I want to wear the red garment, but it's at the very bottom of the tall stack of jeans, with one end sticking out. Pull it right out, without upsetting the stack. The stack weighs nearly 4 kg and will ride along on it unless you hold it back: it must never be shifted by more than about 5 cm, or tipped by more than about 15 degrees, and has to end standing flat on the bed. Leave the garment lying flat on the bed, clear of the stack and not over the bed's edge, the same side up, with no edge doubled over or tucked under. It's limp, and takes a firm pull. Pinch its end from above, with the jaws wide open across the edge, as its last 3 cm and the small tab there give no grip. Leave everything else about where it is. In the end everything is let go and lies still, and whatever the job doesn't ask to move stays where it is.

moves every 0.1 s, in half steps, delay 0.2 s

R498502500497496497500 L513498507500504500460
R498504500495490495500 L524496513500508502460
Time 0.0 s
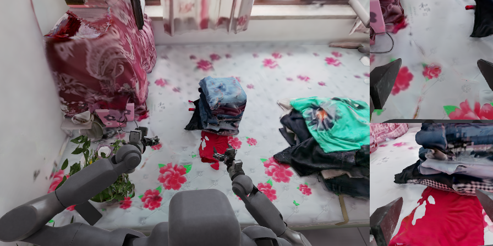C551 R558739402481528594598497521089e629746265 L455705394508560580599504487088e379657277

R499502504489478485500e567416531 L553494530501520504460
R501510506482470478500e584382547 L577492543503530505460
R506506510480464469500 L599494554501536504460
R503512507476458468500 L610496561501540504462e555444569
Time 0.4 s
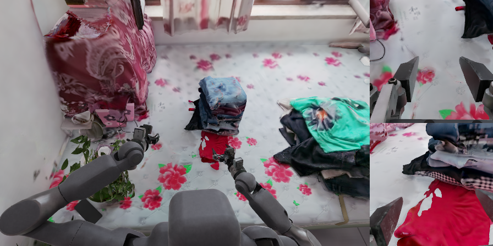C551 R555741401469538587593493536089e637734270 L466704399518559579596506473039e383653284

R506508511476456468500e556328573 L615500564501540504477e564444575
R513510515475458466500e538318582 L607504564503538507492
R514512513473456465500e514324587 L612512561503540507500
R510514508467448462500e493322601 L616516558501540506500
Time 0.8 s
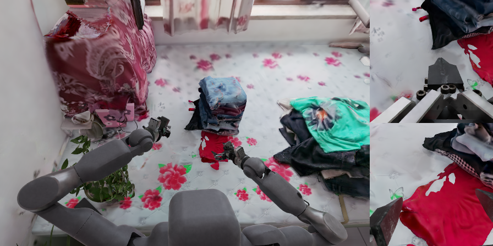C551 R552745401455556570578486561089e647712281 L487703408537559572585510449000e392645296

R519518508463440455500e473304617 L617522554501540504500e587480582
R530518511458432448500e453308633 L617524554503540505500e593486582
R540516513453426441500e429306650 L608540550503540507500
R556512516453424435500e402306659 L611546546503540505500
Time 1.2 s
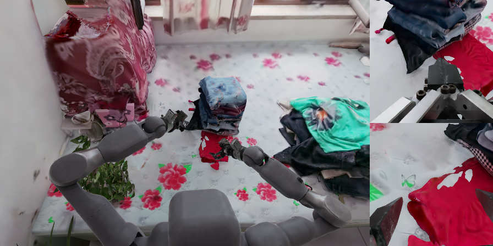C551 R545748400448567552561486578089e646696294 L512707418555560558565514425000e408642313

R569502523459434436500e393320643 L590544538501532504500
R571490530469450444500e393350616 L573536530501526504500
R550484533485474466500e422404567 L546522522502516502500
R520494521495488485500 L527518516502508500500
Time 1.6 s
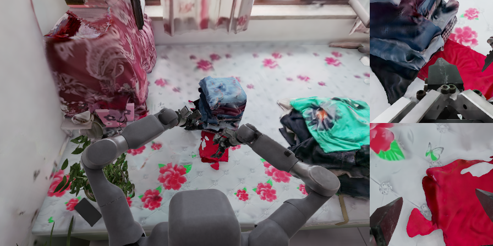C551 R546753398455589512521497598089e635676315 L533716424566562542541517410000e424645327

R507504504497496493500 L509508508
L503504503
hold
hold
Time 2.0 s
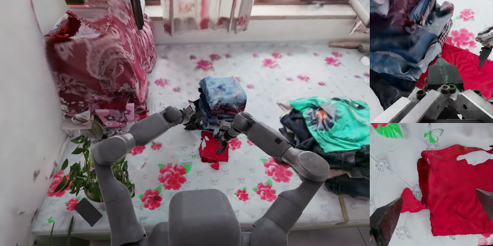C551 R550752401465594504511500599089e626665323 L538718426568562539536518408000e430648332

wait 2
R499518506 L511530504
R498536510 L521558509
R498530502 L516550503
R500532502 L513546505
R497538505e489500512 L519550514500500500500
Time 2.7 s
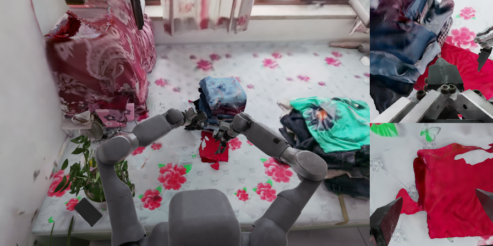C551 R550756403465594505512499599089e625666324 L541725427568562539536518408000e432651334

R497546503e487500514 L525570509e518554529
R502546502 L524570513e517560526
R501546504 L527564518
R498548500 L529562517
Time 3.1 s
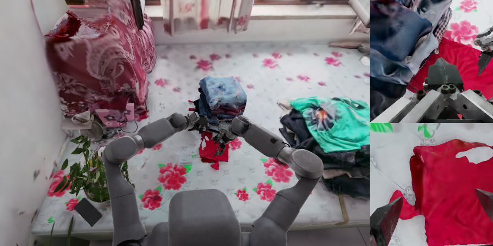C551 R550763404465594505512499599089e623667326 L545736429568563538535518408000e436658338

R498548500 L526562520500502500500
R498546500498502502500 L521560525
R500542498 L519556525e525560516
R500530498e490500508 L511538517e510550510
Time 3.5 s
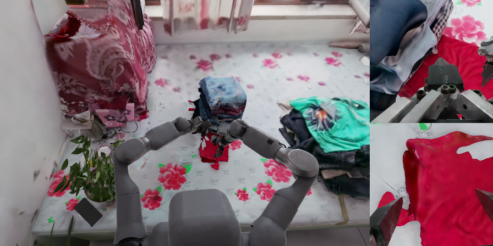C551 R549772405465594505512499599089e622670328 L551749433569562537534518408000e442669343

R498524498e490494508 L514526513
R502520500 L515520516
R502518500 L514522513
R500516500 L508520512
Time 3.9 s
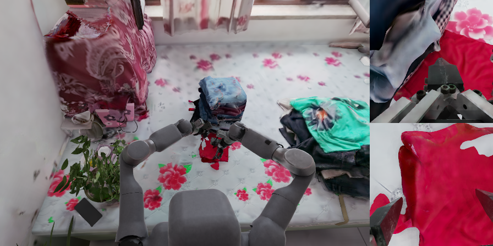C551 R549777404465593504513500599089e621671329 L553756435569563537534518408000e446676345

R498514498 L506516511e505532503
R498512498 L506514510e503534503
R498508498 L505506505
R498510498 L502504509
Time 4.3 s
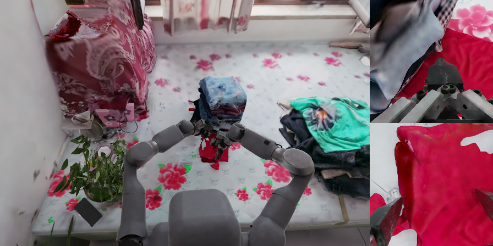C551 R550779405465594505513500599089e620672330 L555760437568563537534518408000e449681345

R500510500e493494505 L504506511
R500512498e490492506 L505510513
R502508498 L501508515e504526501
R500506498500500498460 L495506513e498522500
